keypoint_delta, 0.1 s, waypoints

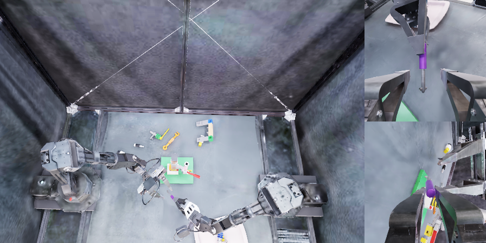R 4 1177 166, -72 46 52, -35 -89 29, 11. L -39 1169 199, 67 54 -51, -70 23 -67, 42. Camera 1256, 2 90 42, 100 -3 0

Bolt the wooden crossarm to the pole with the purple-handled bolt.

R500499500496491503503510497 L446468541513499508507507528
